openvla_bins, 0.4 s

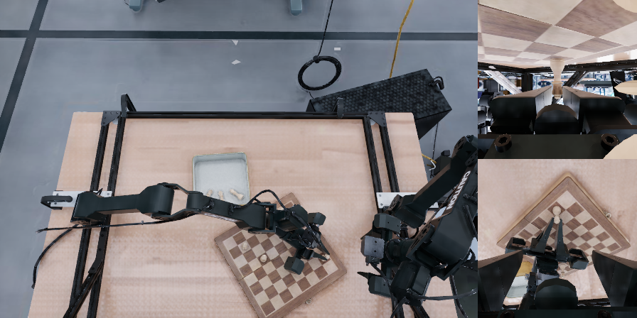R 307 238 841, -36 28 89, -22 90 -37, 79. L 242 274 975, 80 56 21, 48 -81 34, 13. Camera 1069, 0 -39 -92

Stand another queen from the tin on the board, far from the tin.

128 128 128 128 128 128 252 128 128 126 127 127 127 80
